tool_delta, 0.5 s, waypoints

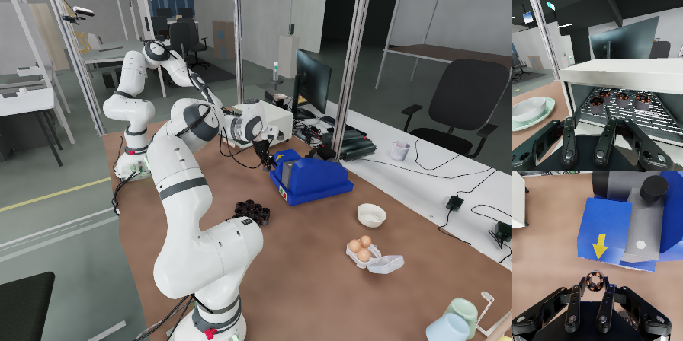R 53 709 1123, 22 96 16, 54 2 -84, 44. L -128 731 1687, 53 26 81, 83 1 -55, 56. Camera 853, 0 55 83, 100 0 0

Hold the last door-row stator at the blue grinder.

R516502507496502504459 L484504512498496499501
